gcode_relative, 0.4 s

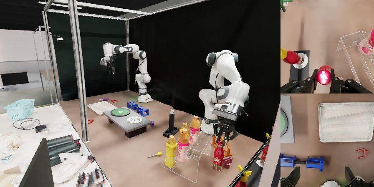R 502 -445 448, -15 -4 -99, 4 -100 3, 87. L 484 862 252, 42 1 -91, 2 -100 0, 27. Camera 1284 1222 755, -56 -78 -28, -82 58 0

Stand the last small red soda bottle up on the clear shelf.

T1 G91 G1 X0.0 Y0.0 Z0.0 A0.0 B0.0 C0.0 S87.3
T2 G91 G1 X-11.1 Y-1.5 Z-25.2 A-0.8 B0.7 C-0.2 S0.4
